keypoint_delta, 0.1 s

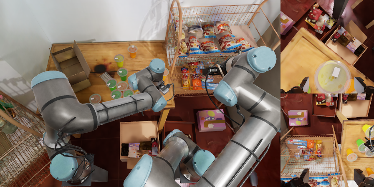R 347 657 470, -2 88 47, -100 -1 -3, 88. L 83 962 518, 0 100 1, -75 1 -66, 87. Camera 1066, 0 88 48, 100 0 0

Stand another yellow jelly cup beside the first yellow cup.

L499510497496500497503501503
